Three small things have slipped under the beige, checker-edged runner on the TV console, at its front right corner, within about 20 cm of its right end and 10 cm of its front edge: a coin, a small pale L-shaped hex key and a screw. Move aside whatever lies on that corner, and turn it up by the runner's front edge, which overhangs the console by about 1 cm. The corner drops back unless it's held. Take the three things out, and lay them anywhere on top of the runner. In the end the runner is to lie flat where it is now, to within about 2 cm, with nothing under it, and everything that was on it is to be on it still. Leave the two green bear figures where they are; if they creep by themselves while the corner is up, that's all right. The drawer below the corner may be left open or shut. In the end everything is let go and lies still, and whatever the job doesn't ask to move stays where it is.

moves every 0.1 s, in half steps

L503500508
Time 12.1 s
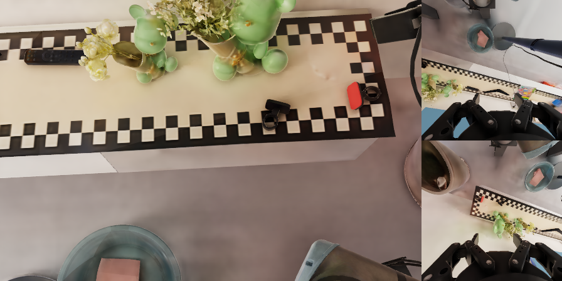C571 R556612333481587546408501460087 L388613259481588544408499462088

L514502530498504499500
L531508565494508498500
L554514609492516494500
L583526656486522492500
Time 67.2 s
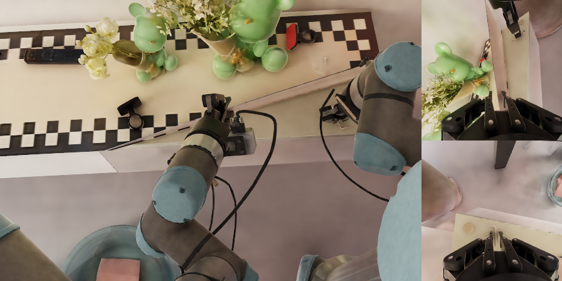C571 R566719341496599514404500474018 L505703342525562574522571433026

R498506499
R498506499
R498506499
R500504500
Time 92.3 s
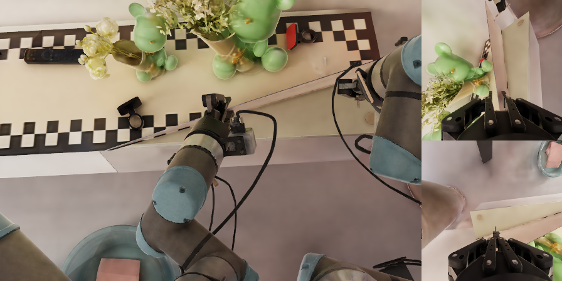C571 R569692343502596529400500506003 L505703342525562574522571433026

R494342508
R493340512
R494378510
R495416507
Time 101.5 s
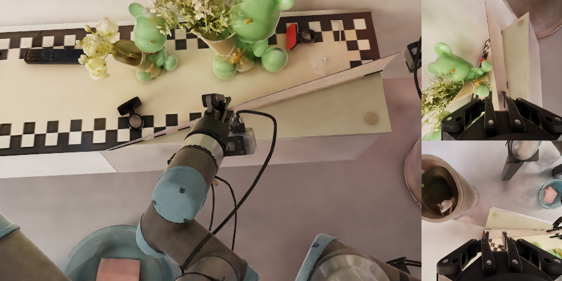C571 R587665344496599513405500469037 L505703342525562574522571433026

R509716521
R502726505
R494722489
R486708472
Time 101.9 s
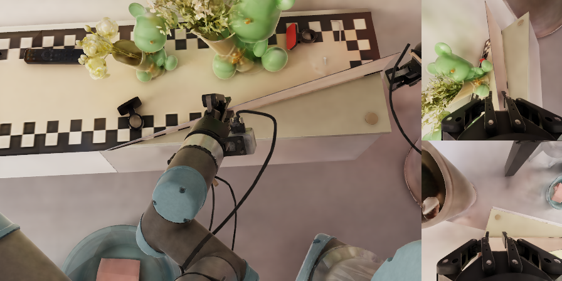C571 R588692346496599513405500469037 L505703342525562574522571433026

R480682464
R480650459
R482608464
R485570474
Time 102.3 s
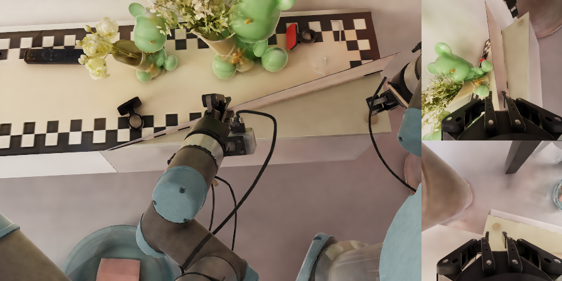C571 R586709343496599513405500469037 L505703342525562574522571433026

R490540483
R494522489
R496512494
R497506497
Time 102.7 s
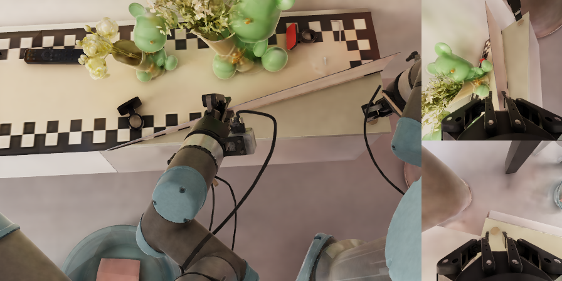C571 R585714341496599513405500469037 L505703342525562574522571433026

R497504497
R499502497
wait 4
R499504502
R498508504
R498512506
R498512506
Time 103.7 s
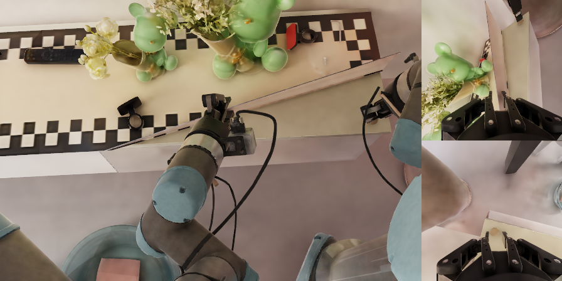C571 R585715341496599513405500469037 L505703342525562574522571433026

R498512506
R498512506
R500512506
R500512504
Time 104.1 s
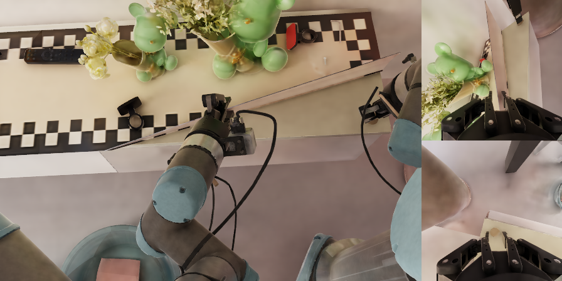C571 R584716342496599513405500469037 L505703342525562574522571433026

R500510504
R498508504
R498508504
R498508504
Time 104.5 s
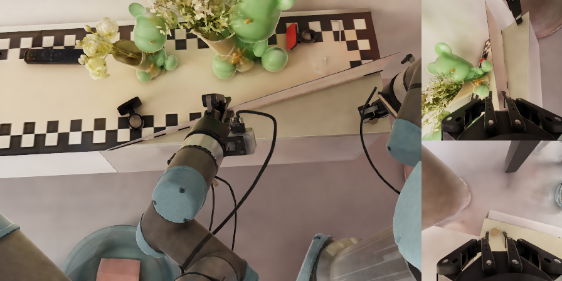C571 R584717342496599513405500469037 L505703342525562574522571433026

R498508504
R498508504
R498508504
R498508504
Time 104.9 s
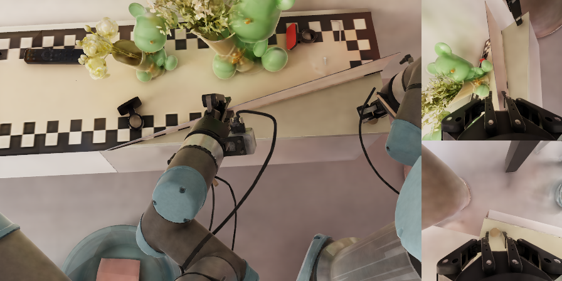C571 R584719342496599513405500469037 L505703342525562574522571433026

R499508502
R501506503
R501506503
R500506500
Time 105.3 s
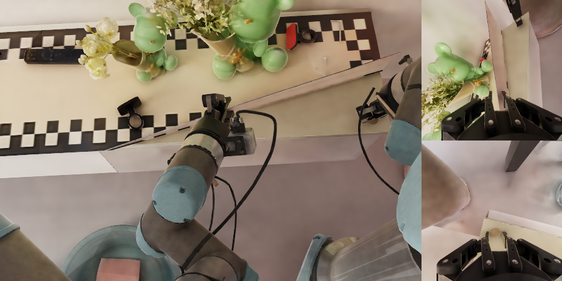C571 R584719343496599513405500469037 L505703342525562574522571433026

R500506500
R500506500
R500506500
hold
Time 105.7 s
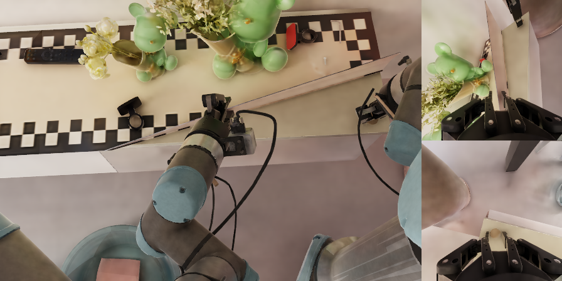C571 R584720343496599513405500469037 L505703342525562574522571433026

hold
hold
hold
hold
R500500500500500500463
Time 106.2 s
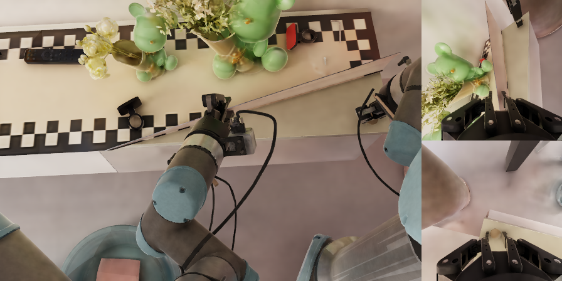C571 R584720343496599513405500469037 L505703342525562574522571433026

R500500500500500500463
R500500500500500500463
hold
R500500500500500500472
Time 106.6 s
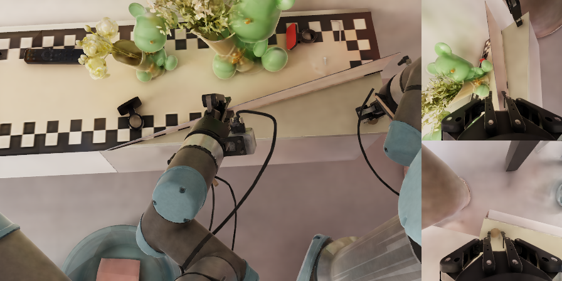C571 R584720343496599513405500469028 L505703342525562574522571433026

R500500500500500500472
R500502500500500500472
hold
hold
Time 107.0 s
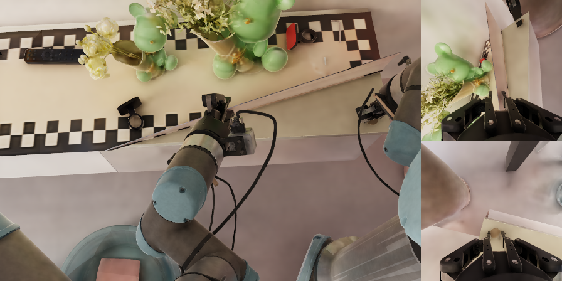C571 R584720343496599513405500469028 L505703342525562574522571433026

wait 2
R501488498
R502476496
R505440487
R508406480
R512376477
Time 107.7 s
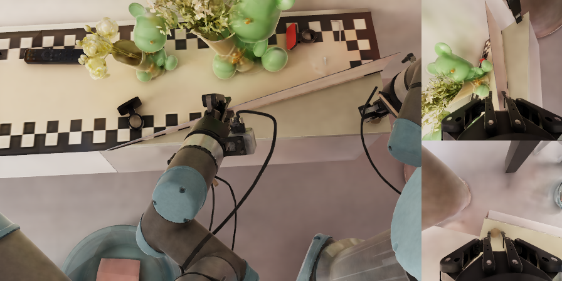C571 R584715341496599513405500469028 L505703342525562574522571433026

R512354477
R510340487
R507334499
R504330512
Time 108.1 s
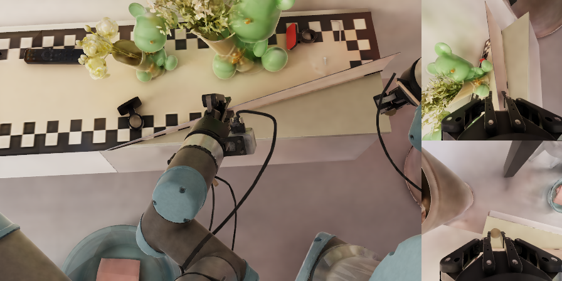C571 R586697340496599513405500469028 L505703342525562574522571433026

R502328522
R500328530
R499328534
R498328536
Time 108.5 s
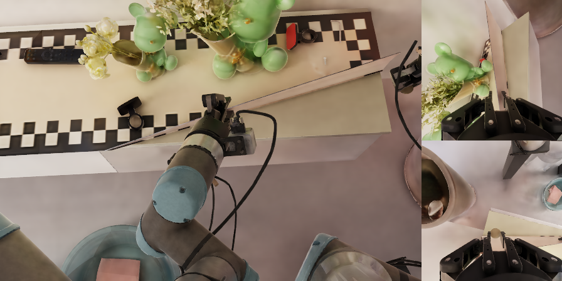C571 R586679343496599513405500469028 L505703342525562574522571433026

R497328538
R497368529
R499408519
R498446510
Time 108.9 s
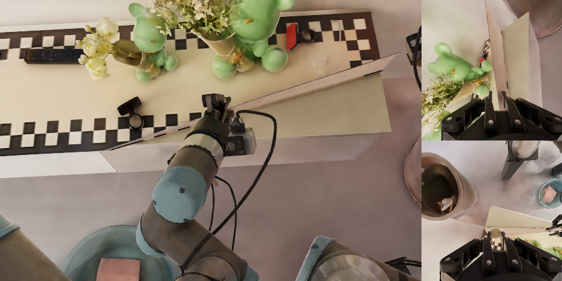C571 R586661347496599513405500469028 L505703342525562574522571433026

R498470504
R499484502
R500490500
R500494500
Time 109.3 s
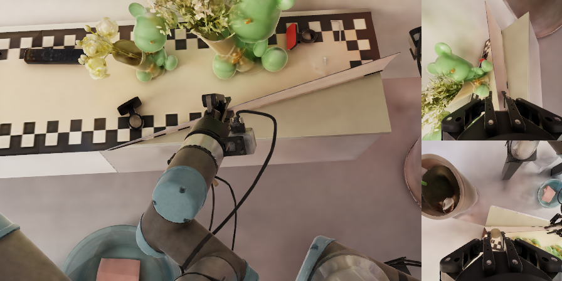C571 R586658347496599513405500469028 L505703342525562574522571433026

hold
hold
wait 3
R502508510
R507524535500506500490
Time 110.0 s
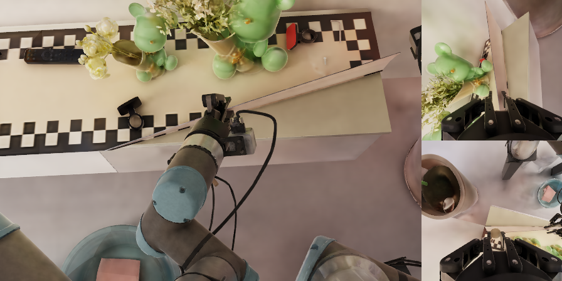C571 R586658347496599513405500469028 L505703342525562574522571433026

R512552574497512501490
R516586617496520500490
R517626658496528500490
R511666687494532500490
